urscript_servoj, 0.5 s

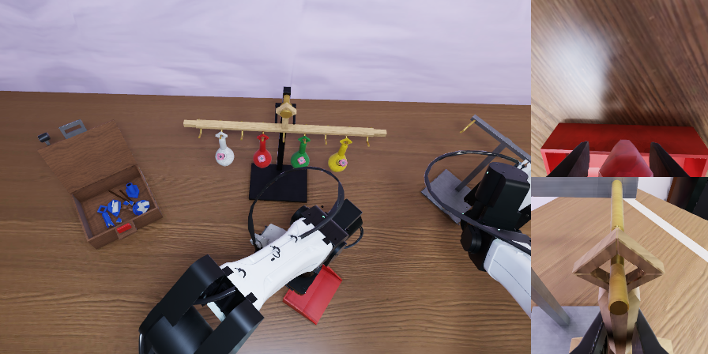R joints -13 96 51 11 35 18, 410 -436 165, 55 -70 -46, -77 -63 5, 14. L joints -47 121 87 -59 -4 -103, 272 -15 50, 2 8 -100, 83 -55 -3, 39. Camera 66 59 849, 47 -1 -88, 1 -100 2
servoj([-0.2204, 1.6718, 0.8947, 0.1919, 0.6093, 0.3074]) # right
rq_move(219) # right
servoj([-0.8229, 2.1188, 1.5103, -1.0225, -0.0668, -1.7914]) # left
rq_move(151) # left

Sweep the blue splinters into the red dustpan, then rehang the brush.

servoj([-0.2237, 1.6872, 0.8981, 0.1951, 0.6065, 0.3149]) # right
rq_move(255) # right
servoj([-0.8315, 2.0637, 1.6619, -1.2196, -0.0755, -1.8029]) # left
rq_move(148) # left
